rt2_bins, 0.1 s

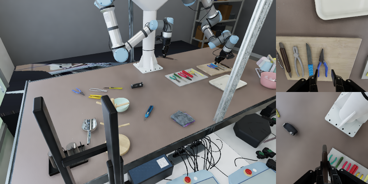R 312 -12 245, 2 -4 -100, -56 83 -5, 18. L 418 626 94, -34 2 -94, -6 -100 0, 42. Camera 1445 -870 789, -74 38 -56, 45 89 0

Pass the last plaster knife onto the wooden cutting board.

0 128 128 128 128 128 128 255 128 128 128 128 128 128 131
